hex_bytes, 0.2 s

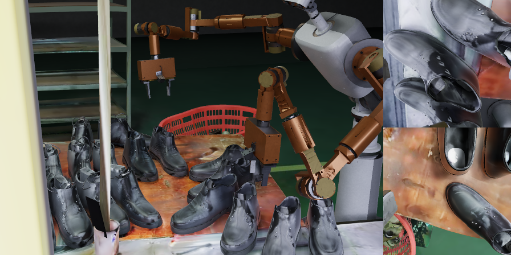R -142 577 2097, 7 99 -16, -89 -1 -46, 84. L 192 604 1316, -5 100 -1, -25 0 97, 84. Camera 847, 0 33 94, 100 0 0

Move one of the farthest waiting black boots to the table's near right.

65C7B167C8008037F400080080080080080080000B
